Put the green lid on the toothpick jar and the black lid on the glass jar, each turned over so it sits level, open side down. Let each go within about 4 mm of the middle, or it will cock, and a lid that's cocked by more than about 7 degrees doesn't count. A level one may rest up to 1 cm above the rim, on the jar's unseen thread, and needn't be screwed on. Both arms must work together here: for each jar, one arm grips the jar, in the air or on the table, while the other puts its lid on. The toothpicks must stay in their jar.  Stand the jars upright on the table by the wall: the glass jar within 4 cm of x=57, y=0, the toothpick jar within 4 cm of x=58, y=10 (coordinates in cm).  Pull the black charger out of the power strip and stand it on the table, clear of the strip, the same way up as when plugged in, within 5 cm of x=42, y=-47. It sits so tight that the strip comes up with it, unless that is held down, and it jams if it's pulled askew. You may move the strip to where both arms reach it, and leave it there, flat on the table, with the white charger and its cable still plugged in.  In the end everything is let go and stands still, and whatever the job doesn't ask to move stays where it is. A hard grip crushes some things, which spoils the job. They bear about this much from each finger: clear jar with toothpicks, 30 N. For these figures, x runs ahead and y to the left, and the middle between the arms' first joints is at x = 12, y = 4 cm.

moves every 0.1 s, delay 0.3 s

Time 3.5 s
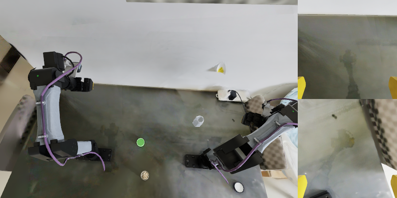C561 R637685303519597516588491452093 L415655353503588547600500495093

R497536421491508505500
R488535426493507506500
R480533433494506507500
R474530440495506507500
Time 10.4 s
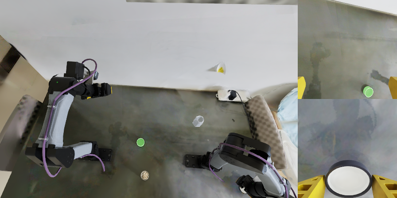C561 R623723242502600498569497427048 L443668348536585538592462498093

R510479539510488496490 L540496499503499479500
R509479542511488496490 L542495499503499478483
R506479545512487496490 L545493501504498476483
R504480542511488496490 L541493499504499478491
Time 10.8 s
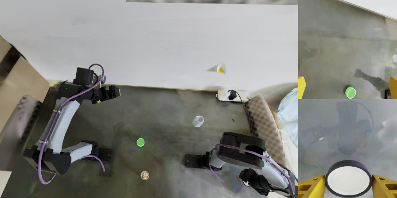C561 R628718251505600503578498438048 L455672346549579536585447500093

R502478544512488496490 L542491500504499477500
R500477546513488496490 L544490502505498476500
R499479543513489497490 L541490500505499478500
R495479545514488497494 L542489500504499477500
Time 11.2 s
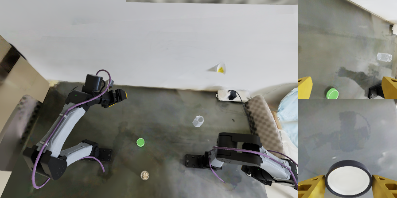C561 R631714261508599510586498449048 L466676345561571535575434503077

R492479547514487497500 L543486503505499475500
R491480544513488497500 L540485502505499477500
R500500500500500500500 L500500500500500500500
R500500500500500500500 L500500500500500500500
